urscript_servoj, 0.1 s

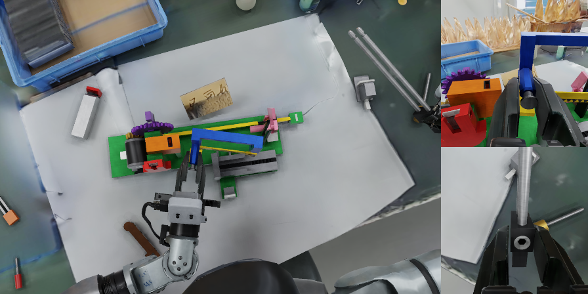R joints -16 -88 8 42 35 11 78, 219 -417 111, 36 25 -90, 55 -84 -1, 20. L joints -42 55 -76 -39 -36 -6 61, 266 17 143, 91 -41 -1, -41 -91 -4, 14. Camera 155 4 824, 17 -5 -98, -30 -95 0
servoj([-0.2796, -1.5333, 0.1375, 0.7331, 0.6099, 0.1833, 1.3683]) # right
rq_move(193) # right
servoj([-0.7339, 0.9531, -1.3230, -0.6841, -0.6351, -0.1043, 1.0573]) # left
rq_move(212) # left

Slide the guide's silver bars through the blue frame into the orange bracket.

servoj([-0.4102, -1.4989, 0.1903, 0.8075, 0.5096, 0.0851, 1.4306]) # right
rq_move(255) # right
servoj([-0.6897, 0.9572, -1.3543, -0.6258, -0.5785, -0.1432, 1.0298]) # left
rq_move(255) # left
